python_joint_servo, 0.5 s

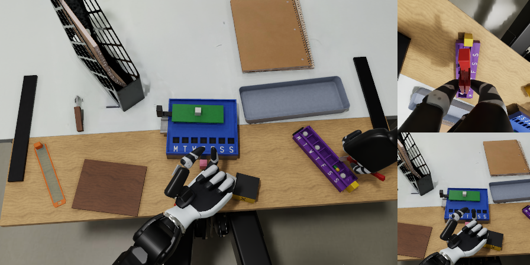R joints -103 -54 140 13 -83 -16 -55, 413 -305 100, 20 11 -97, -60 80 -4, 9, tips 5 59 209, 13 85 201, -3 54 137, -25 64 135, -47 75 135. L joints -15 13 -35 -22 -109 -4 33, 417 29 176, 86 -10 49, 27 -74 -61, 20, tips 8 56 192, 17 129 184, 25 88 133, 47 95 126, 69 106 120. Camera 119 51 891, 42 0 -91, -1 -100 0
right.servo_j([-1.799, -0.943, 2.450, 0.227, -1.455, -0.282, -0.963])
right.gripper.move(0.009)
right.move_thumb(0.005, 0.059, 0.209)
right.move_index(0.013, 0.085, 0.201)
right.move_middle(-0.003, 0.054, 0.137)
right.move_ring(-0.025, 0.064, 0.135)
right.move_little(-0.047, 0.075, 0.135)
left.servo_j([-0.255, 0.222, -0.605, -0.380, -1.907, -0.063, 0.568])
left.gripper.move(0.020)
left.move_thumb(0.008, 0.056, 0.192)
left.move_index(0.017, 0.129, 0.184)
left.move_middle(0.025, 0.088, 0.133)
left.move_ring(0.047, 0.095, 0.126)
left.move_little(0.069, 0.106, 0.120)

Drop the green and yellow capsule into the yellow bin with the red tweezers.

right.servo_j([-1.736, -0.937, 2.426, 0.248, -1.472, -0.277, -0.939])
right.gripper.move(0.022)
right.move_thumb(0.006, 0.055, 0.210)
right.move_index(0.013, 0.087, 0.202)
left.gripper.move(0.026)
left.move_index(0.017, 0.128, 0.184)
